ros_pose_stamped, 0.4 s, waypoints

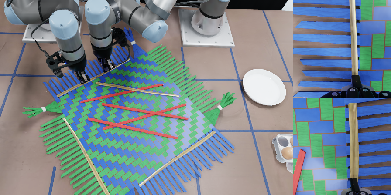R 350 -193 22, 1 0 -100, -83 -56 -1, 0. L 288 -105 22, 0 0 -100, 82 57 0, 1. Camera 870 14 802, -50 6 -87, 1 100 6
right_pose: {position: {x: 0.3498, y: -0.1933, z: 0.0220}, orientation: {x: -0.884, y: 0.467, z: -0.002, w: 0.003}}
right_gripper: {position: 0.0000}
left_pose: {position: {x: 0.2882, y: -0.1048, z: 0.0225}, orientation: {x: 0.465, y: 0.885, z: -0.001, w: 0.002}}
left_gripper: {position: 0.0005}

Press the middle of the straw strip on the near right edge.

right_pose: {position: {x: 0.3458, y: -0.1907, z: 0.0184}, orientation: {x: -0.884, y: 0.468, z: -0.003, w: 0.002}}
right_gripper: {position: 0.0004}
left_pose: {position: {x: 0.2847, y: -0.1006, z: 0.0179}, orientation: {x: 0.466, y: 0.885, z: 0.000, w: 0.001}}
left_gripper: {position: 0.0000}
